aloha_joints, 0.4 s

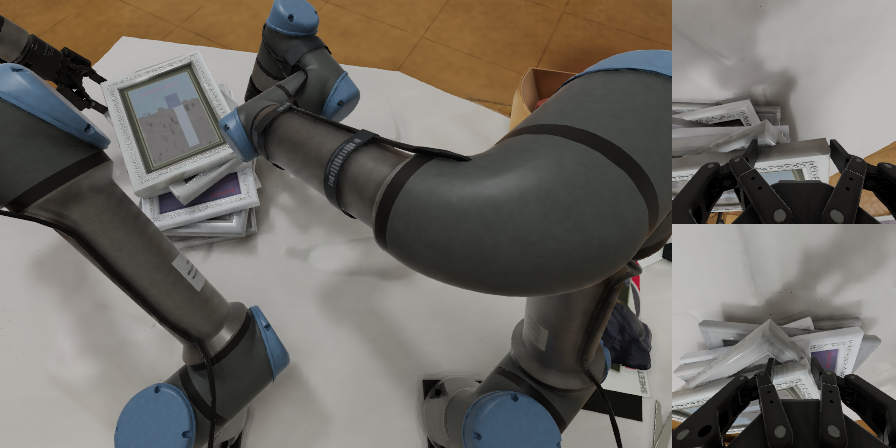R joints -48 -119 -87 -48 111 126, 561 204 156, -6 43 -90, -99 -13 0, 50. L joints -46 -136 -53 -94 67 -61, 696 586 144, 12 -42 -90, 96 28 0, 88. Camera 79 -5 754, 42 1 -91, 2 -100 0
[-0.809, -2.372, -0.931, -1.633, 1.177, -1.061, 1.00, -0.843, -2.081, -1.526, -0.837, 1.940, 2.208, 0.57]

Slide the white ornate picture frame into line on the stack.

[-0.790, -2.281, -1.094, -1.528, 1.162, -1.142, 1.00, -0.885, -2.105, -1.472, -0.915, 1.970, 2.070, 0.57]
